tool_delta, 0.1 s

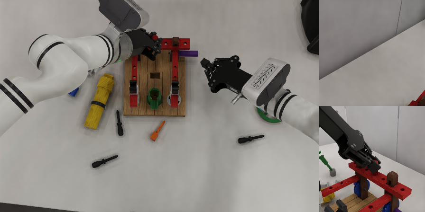R 103 927 364, -68 43 59, 66 0 75, 0. L -11 893 407, 47 76 45, 70 0 -71, 14. Camera 1018, 0 96 28, 100 0 0

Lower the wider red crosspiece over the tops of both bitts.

R500500500500500500500 L500500500500500500513
